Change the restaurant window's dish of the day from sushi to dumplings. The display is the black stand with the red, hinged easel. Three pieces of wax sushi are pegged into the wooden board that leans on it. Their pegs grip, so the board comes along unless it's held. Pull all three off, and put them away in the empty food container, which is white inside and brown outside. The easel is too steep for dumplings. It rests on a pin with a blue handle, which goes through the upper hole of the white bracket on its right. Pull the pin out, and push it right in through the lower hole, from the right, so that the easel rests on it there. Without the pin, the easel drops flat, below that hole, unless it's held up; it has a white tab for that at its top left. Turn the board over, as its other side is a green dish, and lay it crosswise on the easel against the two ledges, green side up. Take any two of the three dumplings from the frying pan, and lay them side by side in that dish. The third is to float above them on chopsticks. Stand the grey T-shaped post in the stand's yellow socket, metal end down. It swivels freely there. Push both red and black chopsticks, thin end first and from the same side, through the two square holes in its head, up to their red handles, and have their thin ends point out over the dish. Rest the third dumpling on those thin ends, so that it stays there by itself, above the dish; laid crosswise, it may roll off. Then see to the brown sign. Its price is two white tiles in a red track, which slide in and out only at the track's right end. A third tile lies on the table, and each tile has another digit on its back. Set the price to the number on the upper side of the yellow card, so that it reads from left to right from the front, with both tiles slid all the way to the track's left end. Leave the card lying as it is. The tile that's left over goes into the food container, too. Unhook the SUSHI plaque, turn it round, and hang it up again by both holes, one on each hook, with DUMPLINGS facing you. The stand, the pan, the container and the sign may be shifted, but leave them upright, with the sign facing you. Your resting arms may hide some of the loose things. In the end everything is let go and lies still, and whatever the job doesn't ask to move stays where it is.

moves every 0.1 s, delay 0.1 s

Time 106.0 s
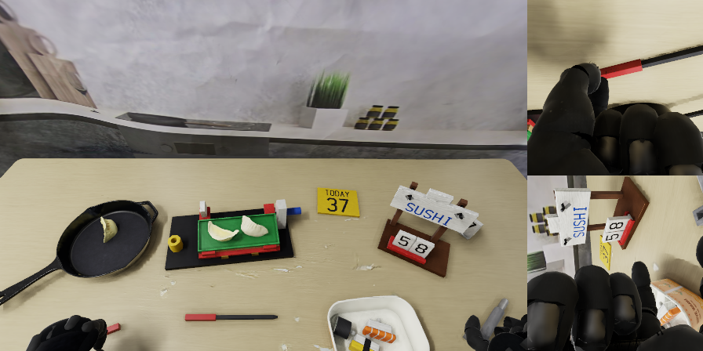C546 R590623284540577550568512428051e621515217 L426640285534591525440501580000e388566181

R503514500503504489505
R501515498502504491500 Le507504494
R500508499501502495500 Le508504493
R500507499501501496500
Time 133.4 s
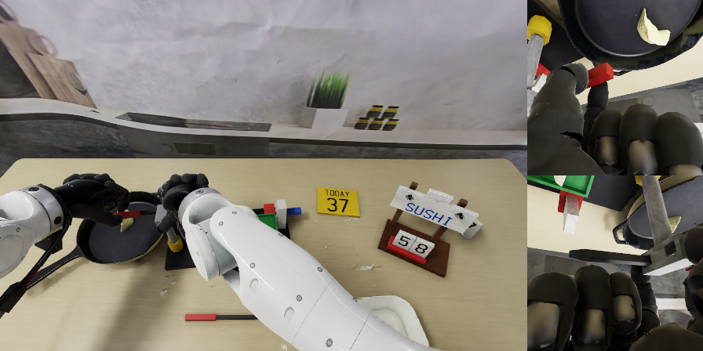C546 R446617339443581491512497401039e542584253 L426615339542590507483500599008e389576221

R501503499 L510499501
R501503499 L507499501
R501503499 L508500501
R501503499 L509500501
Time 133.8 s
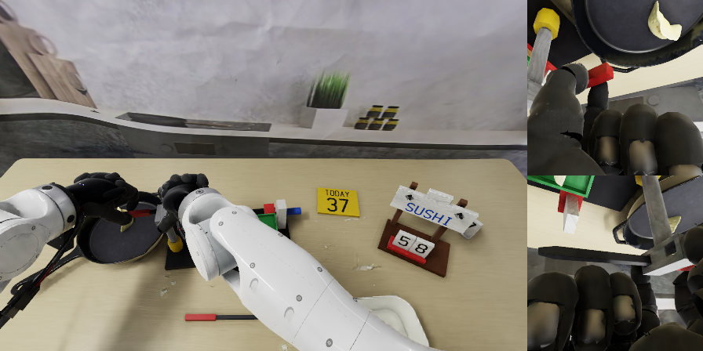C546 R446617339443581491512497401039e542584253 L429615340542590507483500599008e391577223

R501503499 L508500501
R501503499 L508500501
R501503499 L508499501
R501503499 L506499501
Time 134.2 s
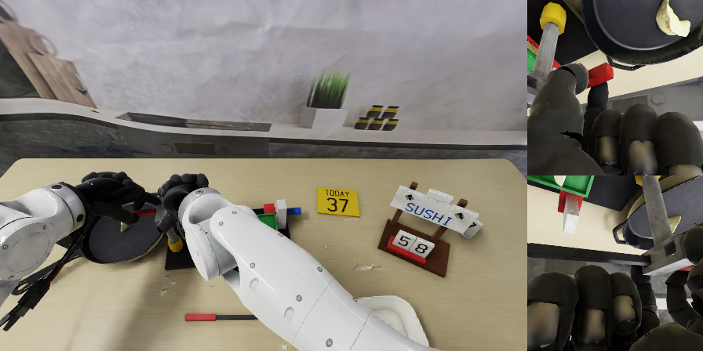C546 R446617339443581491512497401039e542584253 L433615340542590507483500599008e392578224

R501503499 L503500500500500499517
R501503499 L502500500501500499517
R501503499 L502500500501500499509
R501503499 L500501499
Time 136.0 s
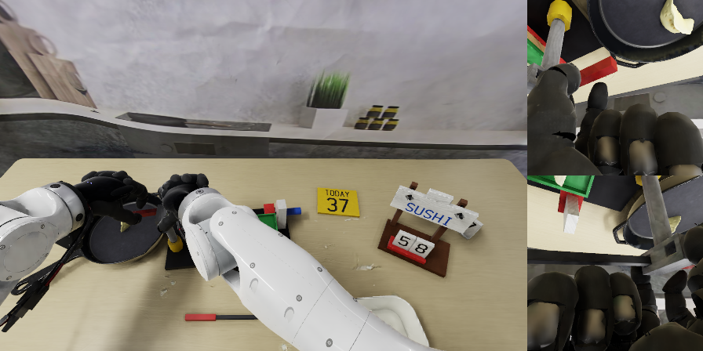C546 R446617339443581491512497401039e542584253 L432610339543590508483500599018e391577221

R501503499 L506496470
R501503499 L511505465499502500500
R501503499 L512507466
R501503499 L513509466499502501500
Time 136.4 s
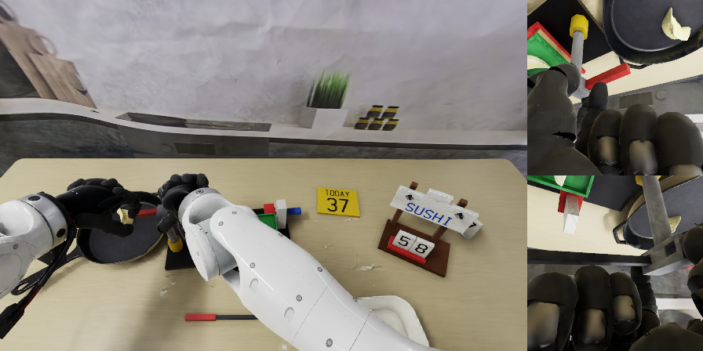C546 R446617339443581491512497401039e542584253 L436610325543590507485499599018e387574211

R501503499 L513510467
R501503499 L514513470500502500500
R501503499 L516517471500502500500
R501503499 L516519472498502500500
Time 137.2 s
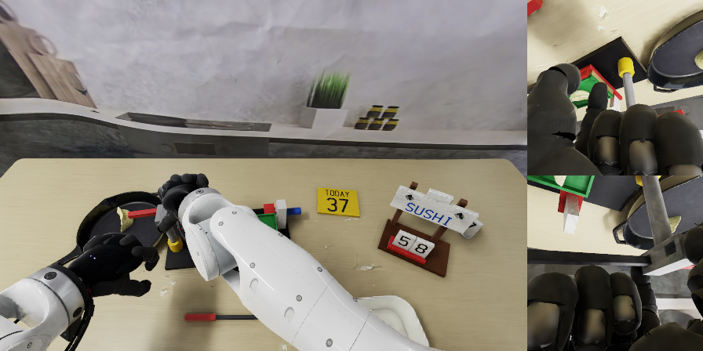C546 R446617339443581491512497401039e542584253 L447622306542591505490499599018e387573198

R501503499 L519527482499502499500
R501503499 L518527484498502499500
R501503499 L511519490
R501503499 L509515494499501500500
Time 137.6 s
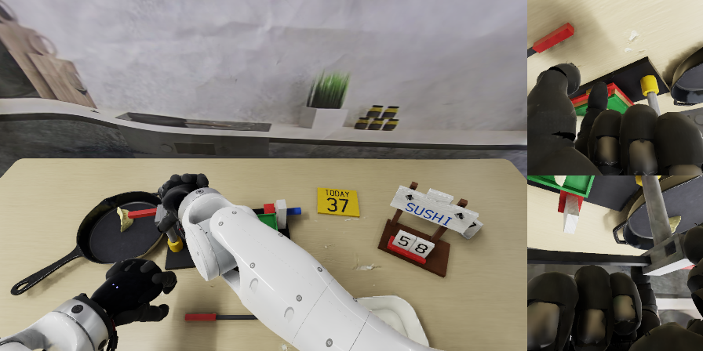C546 R446617339443581491512497401039e542584253 L454631300543590503492500600018e390575195

R501503499 L508515497
R501503499 L508515498
R501503499 L507512499500501500500
R501503499 L506509499
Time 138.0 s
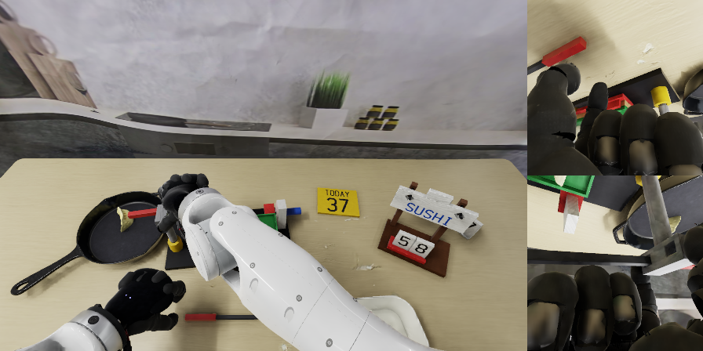C546 R446617339443581491512497401039e542584253 L457636299543590503493500600018e392578195

R501503499 L505508499
R501503499 L504507499
R501503499 L504507499
R501503499 L504507499
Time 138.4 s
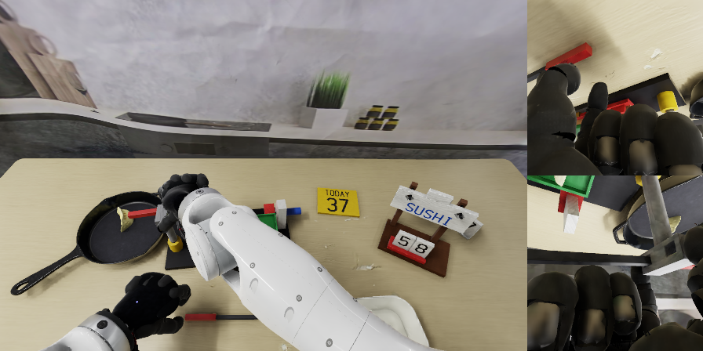C546 R446617339443581491512497401039e542584253 L458638298543590503493500600018e393579196

R501503499 L504506500499501500500
R501503499 L502504500
R501503499
R501503499
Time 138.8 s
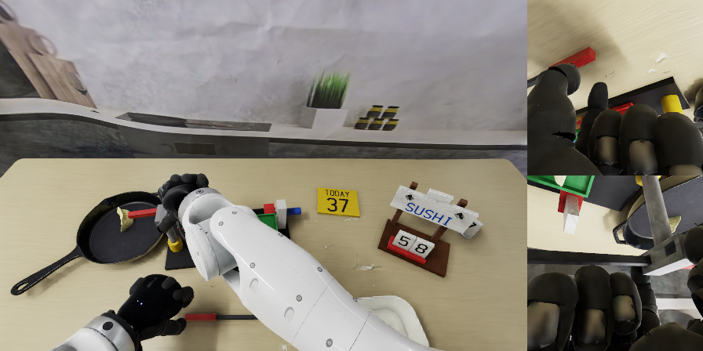C546 R446617339443581491512497401039e542584253 L459640298542590502494500600018e394580196

R501503499
R501503499
R501503499
R501503499
R501503499
R501503499 L502506501
R501503499 L503512502
R501503499 L503512502
R501502499 L502510501
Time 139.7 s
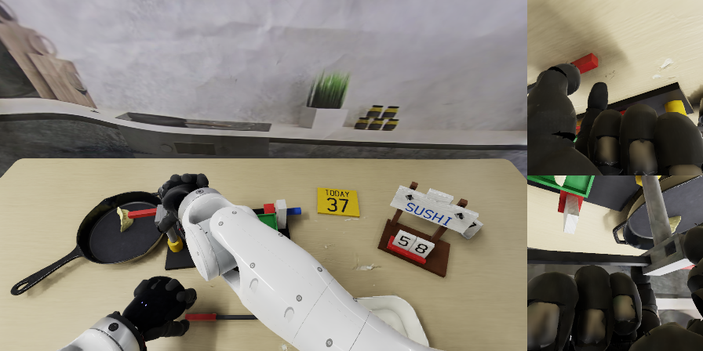C546 R446617339443581491512497401039e542584253 L460644299543590502494501600018e396581197

R501503499 L501508501
R501503499 L501507500
R501503499 L501504501
R501503499 L501504501
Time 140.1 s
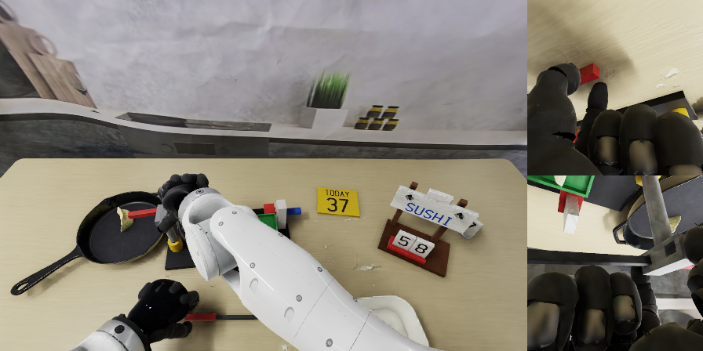C546 R446617339443581491512497401039e542584253 L460647299543590502494501600018e397582197

R501503499 L501506501
R501503499 L501506500
R501503499 L500503500501500501479
R501503499 L500500500501500501479
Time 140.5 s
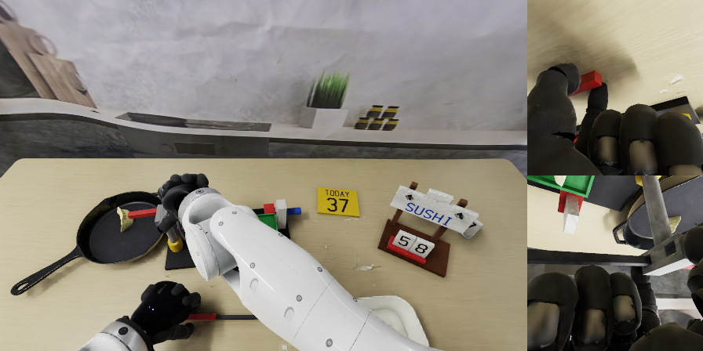C546 R446617339443581491512497401039e542584253 L461648299542591502494500600008e397583197

R501503499 L499501500
R501503499
R501503499
R501503499
R501503499
R501502499
R501503499
R501503499
R501503499
R501503499
R501503499
R501502499 L496485501
R501503499 L492469503
R501503499 L481468510
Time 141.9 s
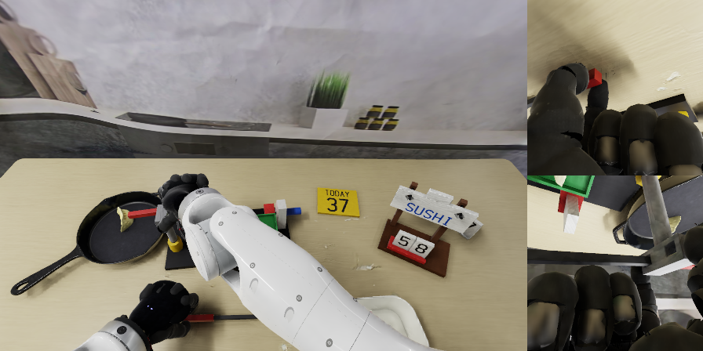C546 R446617339443581491512497401039e542584253 L459643299542591502494501600008e395581197

R501502499 L472479513502499499496
R501503499 L467485514
R501503499 L480490509
R501502499 L478491509
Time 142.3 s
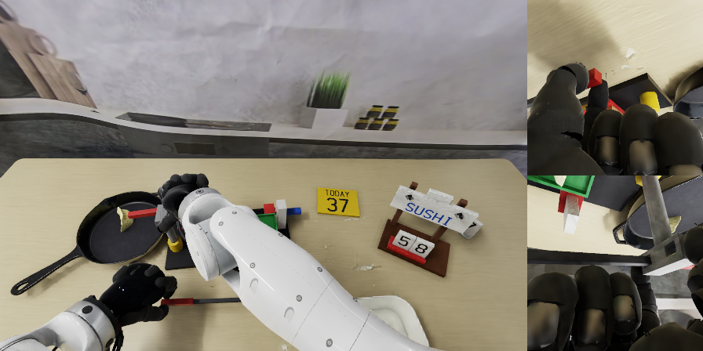C546 R446617339443581491512497401039e542584253 L449637304542591503493500600008e390576198

R501503499 L473489510500499500496
R501503499 L465487515
R501503499 L479491509
R501502499 L479491510501499500496
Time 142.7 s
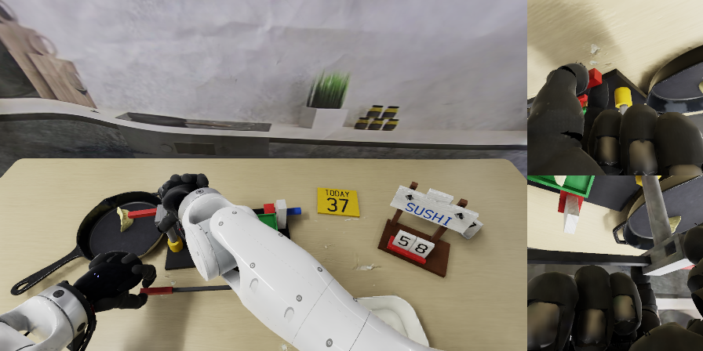C546 R446617339443581491512497401039e542584253 L438633308542591504491500600008e386572199

R501502499 L474488512
R501503499 L465486515501498500496
R501503499 L478490510
R501503499 L479490510
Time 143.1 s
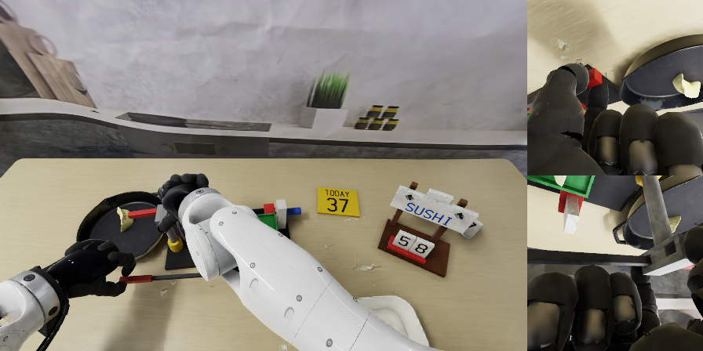C546 R446617339443581491512497401039e542584253 L428630312543590504490500599008e383569200

R501503499 L474489511500499500496
R501502499 L466485516
R501503499 L479489510
R501503499 L479489511
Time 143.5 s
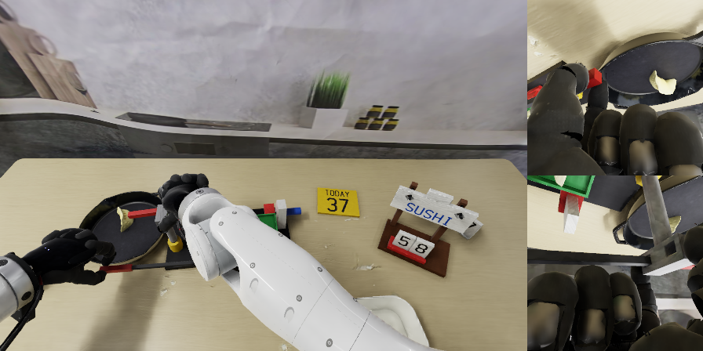C546 R446617339443581491512497401039e542584253 L418626316542591505488500599008e381566202

R501503499 L474488512501499499496
R501502499 L466485516
R501503499 L479489511
R501503499 L479488511501499501496
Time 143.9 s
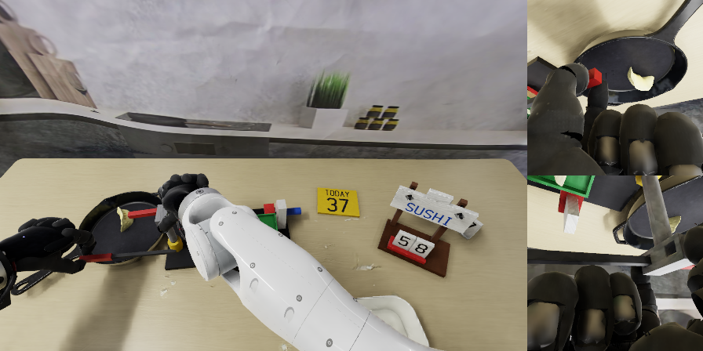C546 R446617339443581491512497401039e542584253 L407623320542590505487500599008e379563204

R501503499 L474487512501499500496
R501502499 L469485515
R501502499 L479489511
R501503499 L484489511501499500496
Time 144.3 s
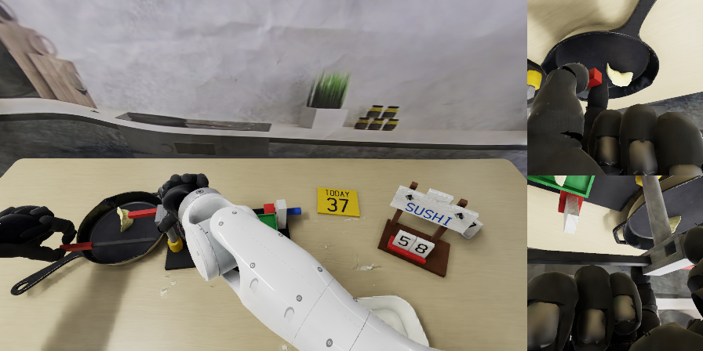C546 R446617339443581491512497401039e542584253 L398619324542591506486500599008e378562207

R501503499 L487489511
R501502499 L488490510
R501503499 L491492508501499500496
R501503499 L494494506
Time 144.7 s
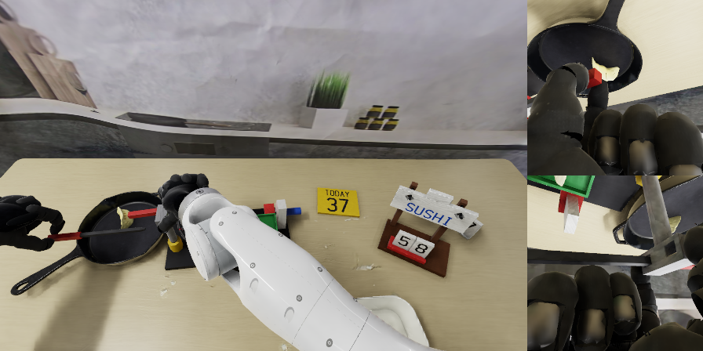C546 R446617339443581491512497401039e542584253 L393616327542591507485500599008e377561209

R501502499 L501496503
R501503499 L507497502
R501503499 L510497502
R501503499 L511497502
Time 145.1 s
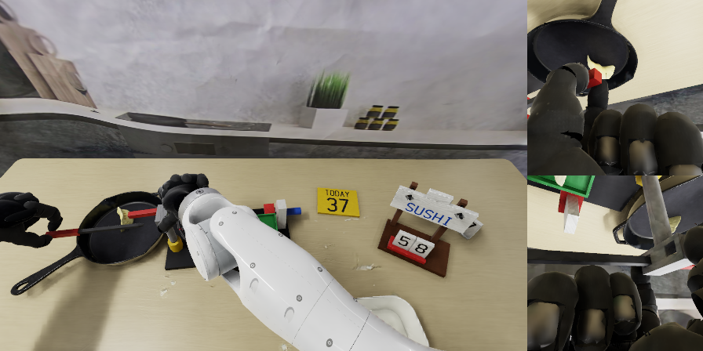C546 R446617339443581491512497401039e542584253 L394616328542591507484500599008e377562210

R501503499 L510498501
R501502499 L508498501
R501502499 L505498501
R501503499 L503498501
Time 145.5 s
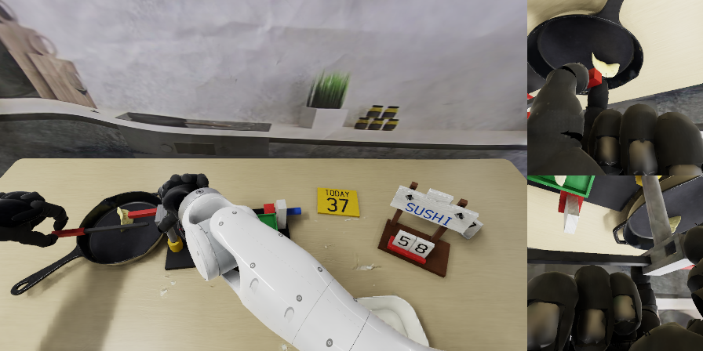C546 R446617339443581491512497401039e542584253 L396616328542591507484500599008e378562210

R501503499 L503498501
R501502499 L503498501
R501503499 L502498501
R501503499 L502497501
R501503499 L502498500
R501502499 L502498500
R501502499 L502498500
R501503499 L502497501
R501503499 L502497501
R501502499 L501498501
R501502499 L501498501
R501503499 L502498501
R501503499 L502498501
R501503499 L501498501
R501503499 L501498501
R501502499 L501498501
R501502499 L502498501
R501503499 L502498501
R501503499 L501498501
R501502499 L501498501
R501502499 L501498500
R501503499
R501503499
R501503499
R501502499
R501502499
R501503499
R501503499
R501502499 L502499500499499500496
R501503499 L505498500
R501503499 L507498501
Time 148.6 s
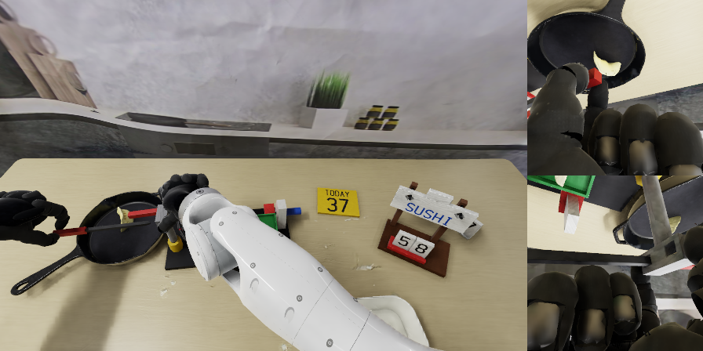C546 R446617339443581491512497401039e542584253 L397615328542590507484500599008e378562210

R501502499 L507499501
R501502499 L506500501
R501503499 L506500501
R501503499 L507501501
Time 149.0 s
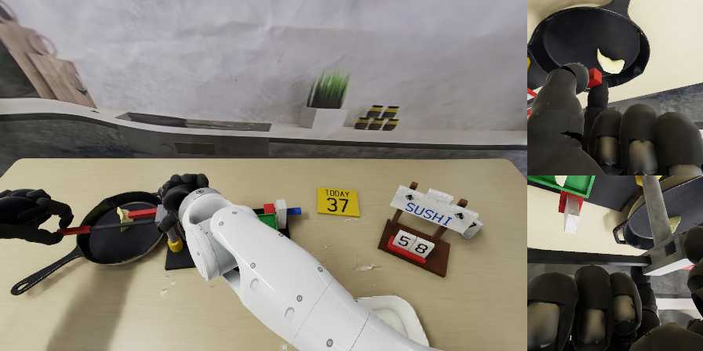C546 R446617339443581491512497401039e542584253 L400615329542590507483500599008e378563210

R501502499 L506501500
R501502499 L507501500
R501503499 L507500501
R501503499 L507500501
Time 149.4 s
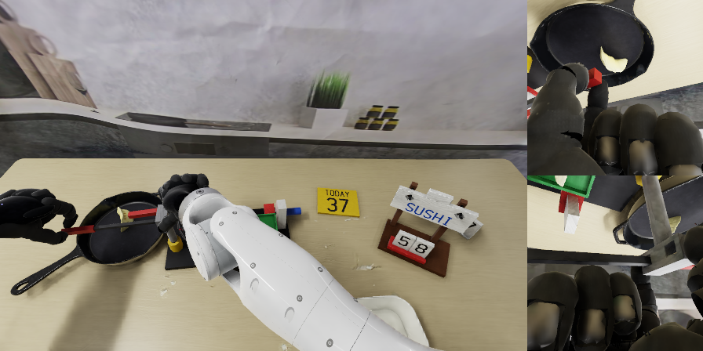C546 R446617339443581491512497401039e542584253 L402615329542591507483500599008e378563210

R501502499 L506500501
R501502499 L508500501
R501503499 L507500501
R501503500 L507500501
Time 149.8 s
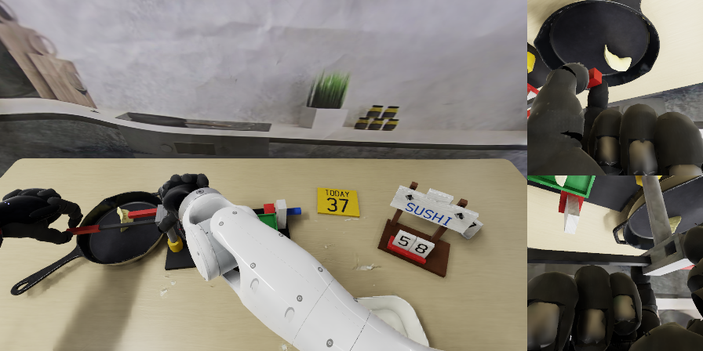C546 R446617339443581491512497401039e542584253 L404615329542590507484500599008e379564211

R501502500 L507500501
R501502499 L506500501
R501503499 L503500501
R501503500
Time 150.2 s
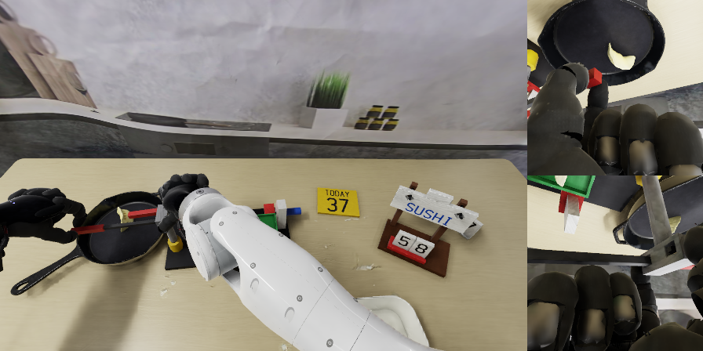C546 R446617339443581491512497401039e542584253 L406615329542590507484500599008e379565211

R501502499
R501502499
R501503499
R501503499
R501502499
R500502500
R501503500 L509501501
R501503499 L518501503
R501502499 L524500503
R501502499 L524499503
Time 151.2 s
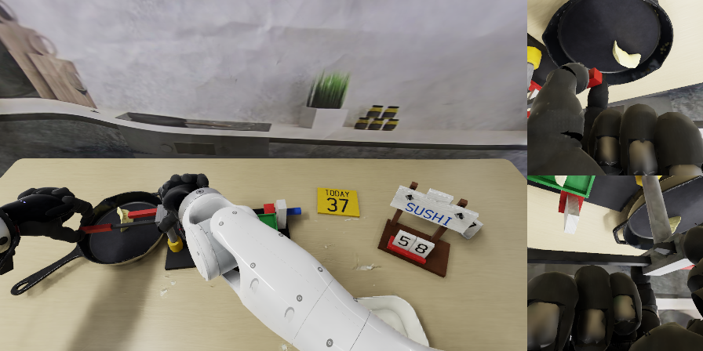C546 R446617339443581491512497401039e542584253 L411615330542591507483500599008e381567212

R501503499 L524499503
R501503499 L525500503
R501502499 L525500503
R500502499 L525500503
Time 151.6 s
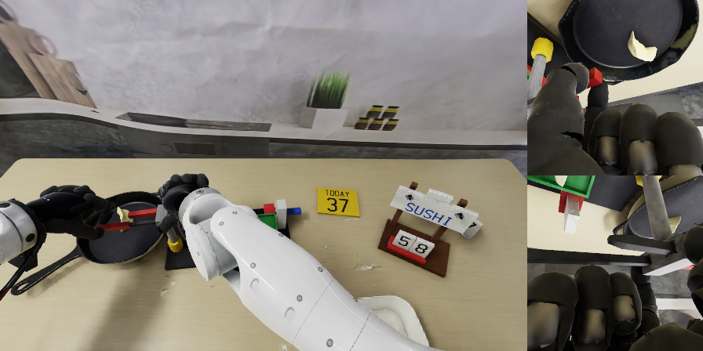C546 R446617339443581491512497401039e542584253 L420615332541591507483500599008e383570214

R500503499 L516499502500500499514
R500503499 L507499500500500499511
R500502499 L503499500
R501502499
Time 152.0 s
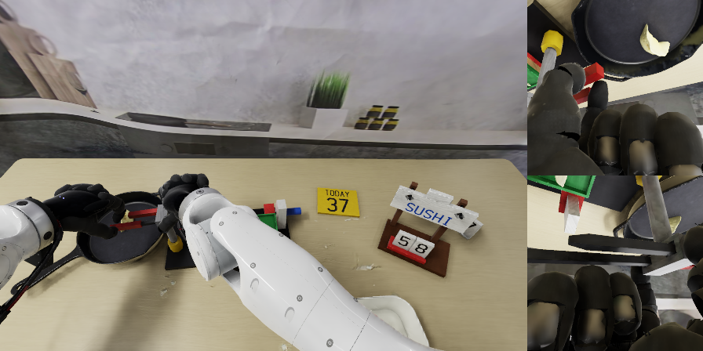C546 R446617339443581491512497401039e542584253 L424615332542591507483500599012e384571215

R501503499
R500503499
R500502499 L488501498
R501502499 L477501497
R501503499 L479502498
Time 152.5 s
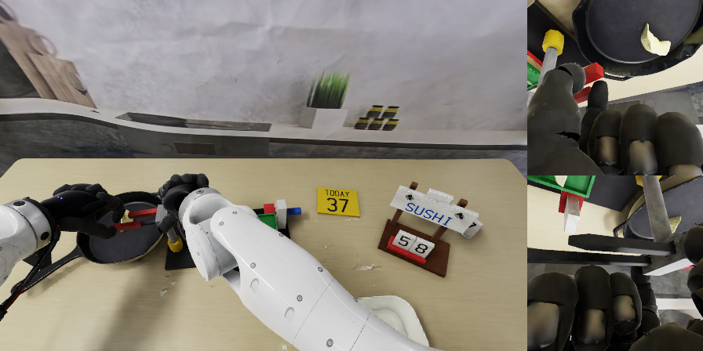C546 R446617339443581491512497401039e542584253 L420615332543590507484500599012e383570215

R500503499 L485507494
R500502499 L489511490
R501502499 L488512490
R501503499 L493511492
